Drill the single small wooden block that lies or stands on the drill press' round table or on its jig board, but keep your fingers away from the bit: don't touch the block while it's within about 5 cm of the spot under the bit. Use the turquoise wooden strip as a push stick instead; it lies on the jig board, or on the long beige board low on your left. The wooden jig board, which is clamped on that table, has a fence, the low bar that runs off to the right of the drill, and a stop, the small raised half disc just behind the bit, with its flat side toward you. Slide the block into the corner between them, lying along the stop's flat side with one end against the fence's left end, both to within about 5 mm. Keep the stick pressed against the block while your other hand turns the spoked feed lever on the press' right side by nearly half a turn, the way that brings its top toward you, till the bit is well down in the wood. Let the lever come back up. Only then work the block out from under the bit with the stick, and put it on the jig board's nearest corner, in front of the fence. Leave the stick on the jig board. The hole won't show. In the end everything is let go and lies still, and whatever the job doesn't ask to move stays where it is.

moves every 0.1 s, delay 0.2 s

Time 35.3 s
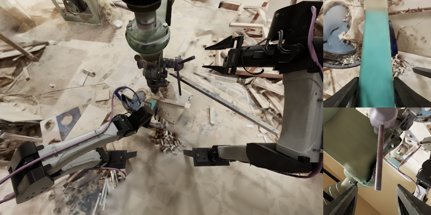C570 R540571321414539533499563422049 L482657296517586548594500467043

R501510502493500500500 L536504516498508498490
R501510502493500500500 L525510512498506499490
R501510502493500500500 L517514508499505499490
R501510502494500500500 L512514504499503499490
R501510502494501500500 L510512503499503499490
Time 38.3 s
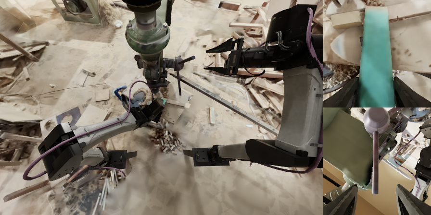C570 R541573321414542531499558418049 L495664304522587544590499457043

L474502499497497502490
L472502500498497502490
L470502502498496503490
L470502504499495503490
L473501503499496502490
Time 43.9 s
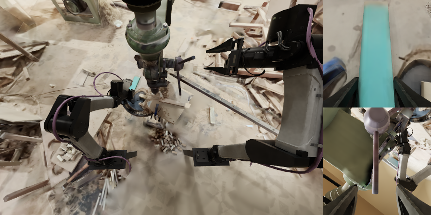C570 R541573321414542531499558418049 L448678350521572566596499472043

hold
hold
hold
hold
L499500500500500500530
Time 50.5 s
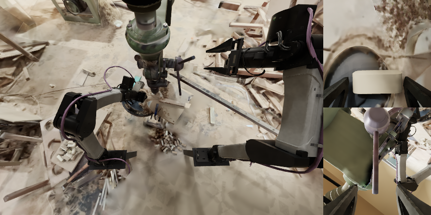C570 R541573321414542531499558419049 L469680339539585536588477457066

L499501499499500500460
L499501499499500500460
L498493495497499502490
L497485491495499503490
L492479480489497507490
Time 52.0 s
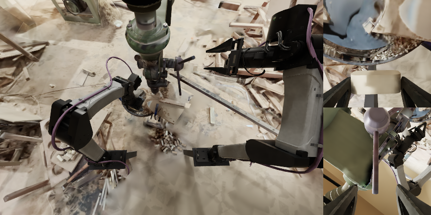C570 R541573321414542531499558419049 L461665309499600493593498463062

L480466457504517537490
L508482472518522528490
L531494484529525520490
L559506489531518501490
L579512495530509483490
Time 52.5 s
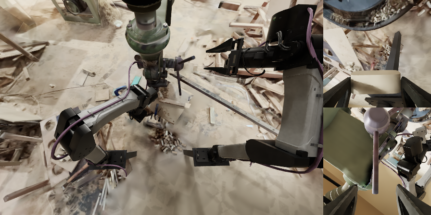C570 R541573321414542531499558419049 L463657293462592501575532441062

L584514510521495468490
L582516522513485460490
L578518530508485458490
L580517531507489457490
L572515526509495462490
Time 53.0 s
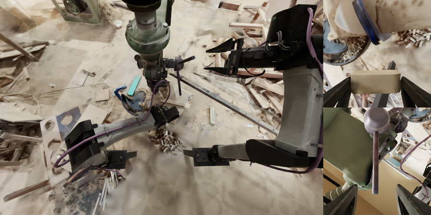C570 R541573321414542531499558419049 L494663292487594531576529442062

L561517519510499468490
L542521512508500477490
L530522508507500483490
L516520504504499490490
L506518501502498495490
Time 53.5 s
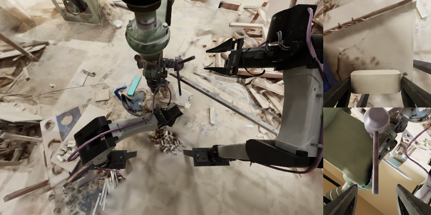C570 R541573321414542531499558419049 L515672300522589540584504447061

L502511501501498497490
L500506500
L499503500
L498502499
L496503498
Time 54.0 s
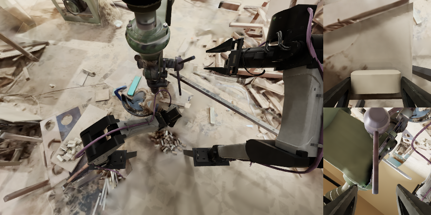C570 R541573321414542531499558419049 L518677301527587542584500446061

L496503498
L498501499
hold
hold
L499500500500500501529
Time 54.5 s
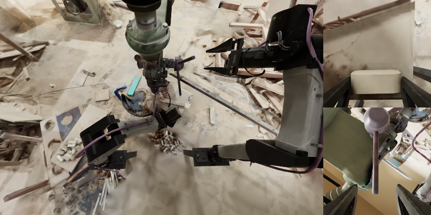C570 R541573321414542531499558419049 L518678300527587542585499447062

L499500500500500501529
L499500500500500501525
hold
hold
hold
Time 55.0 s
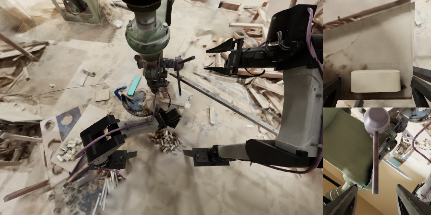C570 R541573321414542531499558419049 L518678300527587542585499448089

L496487496500500502500
L493474492499500503500
L493460491
L497445494
L501438498502499496500
L500440498502499496500
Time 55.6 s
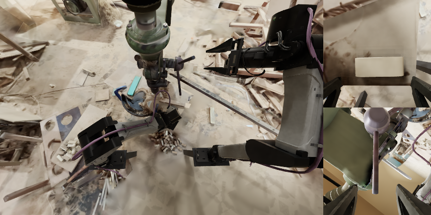C570 R541573321415542531499558419049 L514676297522589539585503447089

L498449497502499498500
L498455497502499498500
L499465499502500497500
L501472501502500496500
L501478503502499496500
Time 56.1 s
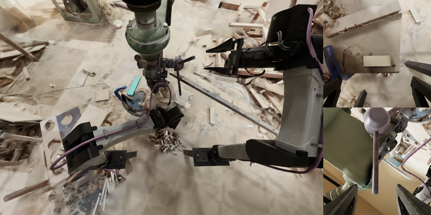C570 R541573321415542531499558419049 L515659296523588541585502447089

L503480503502499496500
L504480504502499496500
L505480504502500495500
L505480504502500495500
L504481504502500495500
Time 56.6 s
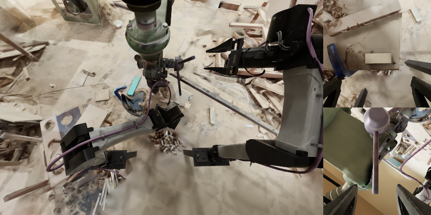C570 R541573321415542531499558419049 L514658295523589541585502447089

L504483504502500496500
L503487503502500497500
L502494502
hold
L499502500
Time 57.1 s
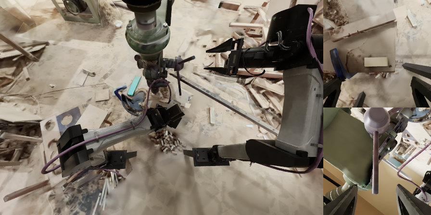C570 R541573321415542531499558419049 L516653296526587542585500447089

hold
hold
hold
hold
L499502500
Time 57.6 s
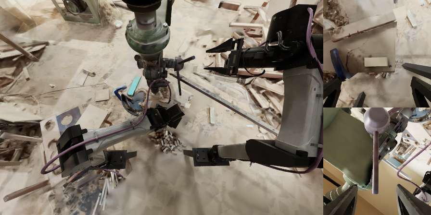C570 R541573321415542531499558419049 L515653296526587542585500447089

hold
hold
hold
hold
hold
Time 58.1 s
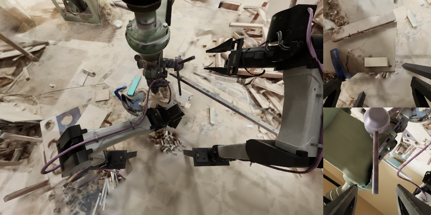C570 R541573321415542531499558419049 L515653296526587543585500447089

hold
hold
hold
hold
hold
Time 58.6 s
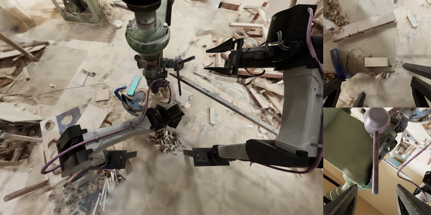C570 R541573321415542531499558419049 L515653296526587543585500447089

done
